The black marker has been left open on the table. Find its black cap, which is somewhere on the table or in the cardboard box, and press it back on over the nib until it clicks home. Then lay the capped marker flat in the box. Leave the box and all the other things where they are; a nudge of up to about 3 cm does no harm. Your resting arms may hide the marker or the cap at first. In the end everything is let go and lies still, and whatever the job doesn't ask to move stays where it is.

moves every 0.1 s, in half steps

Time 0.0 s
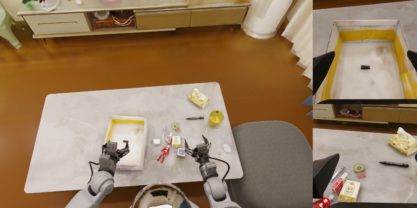C561 R548778356478528594597500523099e584753198 L445776350507555583600499492099e385743217

R501502504498498498500 L500502502500504502500
R501506508499494496500 L500506504498508504500
R504510521497488490460e552504537 L497512508497514508460e451446536
R509518527492484485460e564506552 L497516512497520512460e438428549
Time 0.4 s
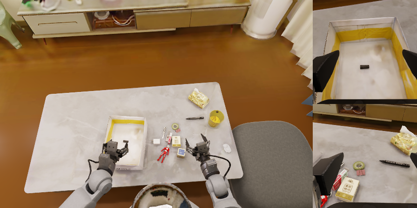C561 R548781359474532591596496529080e590753203 L446778351512557582599502483078e379737221

R509520537490478481460 L494524513494528517460
R513522544491474479475 L496528514492532517476
R516526546491474477486 L490528517492530517488
R516528546491474477494 L492530517492530517500e470448549
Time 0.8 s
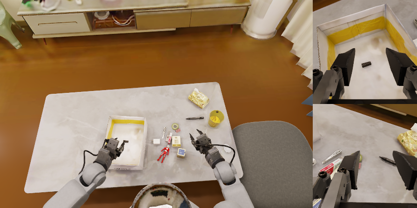C561 R550786367463544582587485547046e605753218 L447783353524563574591512460046e372726229

R514528546489474478500 L492530517492532519500e474452551
R514528546489474478500 L490526519492532519500
R512528546489474476500 L490528517492530517500
R515532544489474476500e560464604 L490528519494530517500
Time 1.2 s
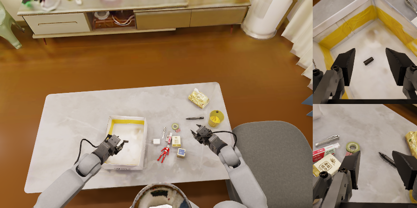C561 R552792375457557570573476564045e617749238 L446789356532571563576520438045e369721238

R512530546489474476500e551460605 L490530517492530517500
R515532544489472476500 L492528517492530517500e498494548
R515530544489472478500 L492526519492530517500e500494552
R518532547487474476500 L492526519492532517500
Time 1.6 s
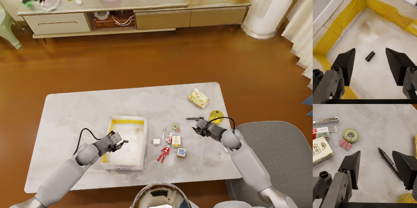C561 R555798384454570555553472580045e624743259 L446795358537578550556524421045e369721247

R516530546489476476500 L493526521492532517500
R514528546489474478500 L492526519492530517500
R515530544489474478500 L494526519492530515500
R514530548489476476500 L494526519492530515500
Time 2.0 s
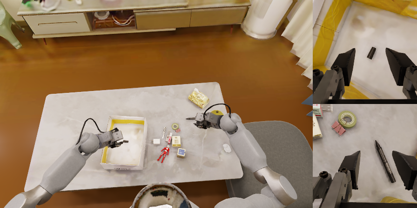C561 R557804392457581540532472591045e622739277 L446800361537586536532525408045e371723258

R512532546487474476500 L492526519492532517500
R512530546489474478500 L492526519494532517500
R512516530494486487500 L494516513497516510500
R511516524493490489500 L495514509495514507500
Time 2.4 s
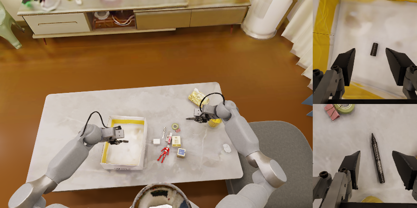C561 R559809399463589528514475596045e615736293 L445804363534590526512523403045e374725267

R509520523492484487500 L497516508495520509500
R505516527494484487500 L496514514497518510500
R508510517495492491500 L495512507497510508500
R506510513495494493500 L497508508497508506500
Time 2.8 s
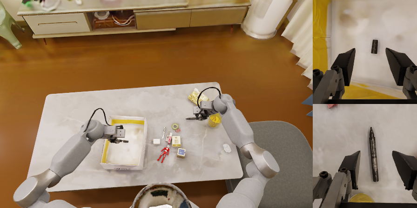C561 R560811403468592521503479598045e610734301 L445807365532593520499521402045e376725273

R506510513497492494500 L497508506497510506500
R502508514497492494500 L497508506497510506500
R505508511497494494500 L497508506497508506500
R503506510497494494500e491480523 L499506506498506504500
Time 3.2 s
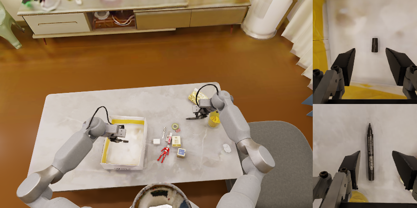C561 R561813406471594517497481598045e606733306 L445808366529594516492519402045e378725276

R505508509497494494500e491478525 L500506504498508504500
R506508513497494494500 L498508504498508504500
R503506506 L498504504
L496502501
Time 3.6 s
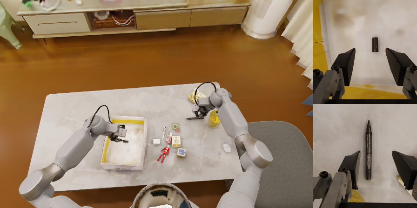C561 R561814407473595515494483598045e604730310 L444809366528595513488518402045e379725278

hold
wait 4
R498504500 L500508500
R498512502496500500500 L502514500498500502500
R494526501492500499484 L504532500492498501485
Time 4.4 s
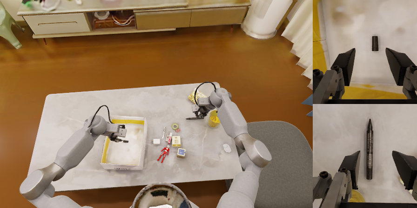C561 R561816407473596513494485599043e602730311 L444812367528595512488516402043e380726279

R492536503488500501485 L504546499488498501485
R494548501486502500489 L500558500488496501490
R496550503488504499500 L500560500488496502500
R498538500492502499500 L500546496490498501500
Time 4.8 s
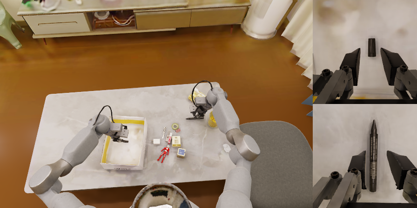C561 R559825407473596505494493600030e592730317 L445822367527596505489508401031e385730284

R500530502494502499500 L500536498494498501500
R501528504e469488520 L498536500494498501500
R496526501496500500500e471490519 L502534496
R502520498 L498524498
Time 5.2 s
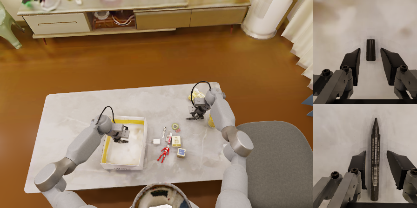C561 R559830408474596502494496600030e587729321 L445828366526596502489505401031e388732286

R500514500 L498520498
R500514502 L504518499
R498514502 L502520498498498500500
R496512501 L502518498
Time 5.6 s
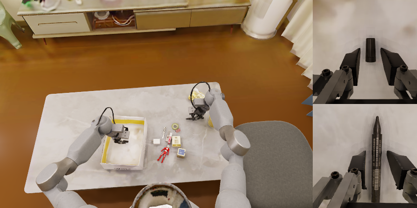C561 R559832408474597502494496600030e584729322 L445831367526597501490504401031e389733287

R498510502 L502516498
R496508501 L502514498
R496506501 L502510498
R498504500 L502508498
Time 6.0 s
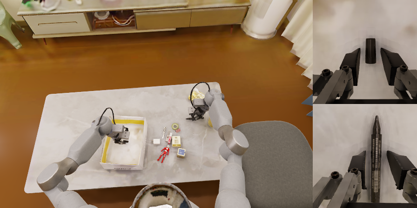C561 R559833408474596502494496600030e582729322 L445833367526596501490504401031e389734287

R498504500500502500470 L502508498500500500469
R498504500498502500470 L502508498500500500469
R498504498498500500481 L502506496500500500481
R498504498500500500487 L502504496500500500486
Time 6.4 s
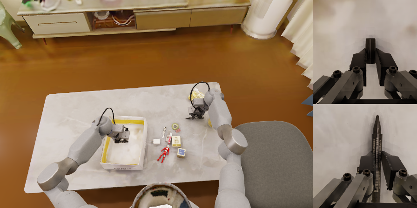C561 R559833408474597502495497600013e581729323 L445833367526596502490504401014e389734287

R498502498500500500487 L502504496498500500486
R498502498500500500487 L500504496498500500486
L500504496
R498504498 L500504496
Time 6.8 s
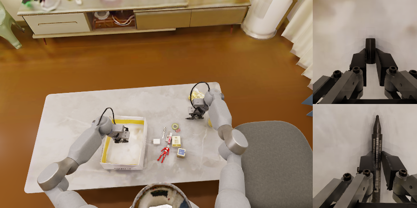C561 R559833408474597502494496600013e582729322 L445833367526596501490504401014e389734287

R500504498 L500504496
L500504496
L500504496
L500504496
L500504496
L500504496
L500504496
L500502496
L500502498
L500504498
L500504496
R498492498 L500490496
R498484498 L500478496
R494462497500500502490 L502446500
R488444501501500504490 L503416510
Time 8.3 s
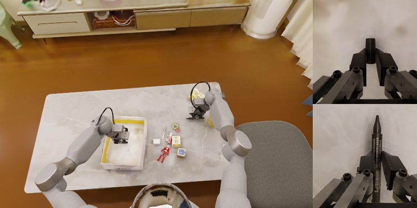C561 R559830407474597502496497600013e587729320 L444828364526597499490502400014e387732286

R472434497502504512490 L506390517
R459430487502506518490 L506378513
R454442480502508520490 L508390513505500495490
R448452479501510522490 L512408514505498493490
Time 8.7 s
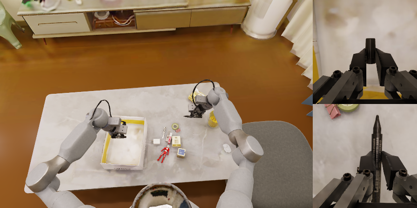C561 R552818404462593504503497600013e597730314 L445808365528596500491502400015e383725286

R454466480500508520490e535502476 L507430509503496494490e482460500
R450462478501510522490e538502470 L517430512504492484490e480462496
R445458471501512526490 L520430515503486478490
R436454466500514530490 L526436515503482472490
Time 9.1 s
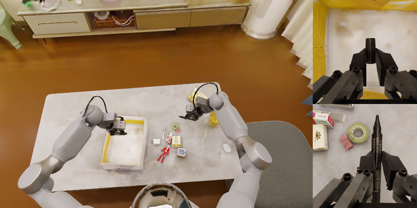C561 R542811399447584508513499599013e605733307 L449795367540592503500503400015e380720284

R433452468500514530490 L534440518504480468490
R433450468502514531490 L529446514502480468490
R433450468502516532490 L530444516502480468490
R434452464500514532490 L530444516502480468490e485500472
